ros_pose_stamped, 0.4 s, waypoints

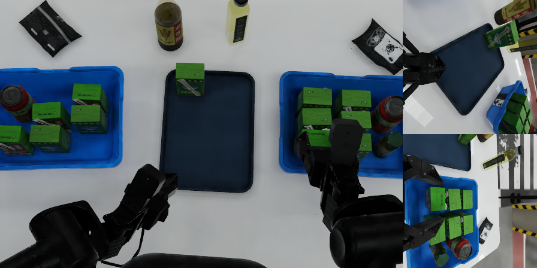R 442 -252 144, 71 -4 -71, -5 -100 1, 70. L 364 58 39, 58 -42 -70, -58 -81 0, 0. Camera 134 -10 1176, 28 1 -96, 3 -100 0
right_pose: {position: {x: 0.4419, y: -0.2523, z: 0.1438}, orientation: {x: 0.924, y: -0.020, z: 0.382, w: 0.012}}
right_gripper: {position: 0.0703}
left_pose: {position: {x: 0.3636, y: 0.0581, z: 0.0390}, orientation: {x: 0.879, y: -0.282, z: 0.366, w: 0.119}}
left_gripper: {position: 0.0000}

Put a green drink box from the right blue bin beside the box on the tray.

right_pose: {position: {x: 0.4497, y: -0.2461, z: 0.1038}, orientation: {x: 0.924, y: -0.009, z: 0.382, w: 0.007}}
right_gripper: {position: 0.0707}
left_pose: {position: {x: 0.3697, y: 0.0563, z: 0.0170}, orientation: {x: 0.879, y: -0.281, z: 0.366, w: 0.119}}
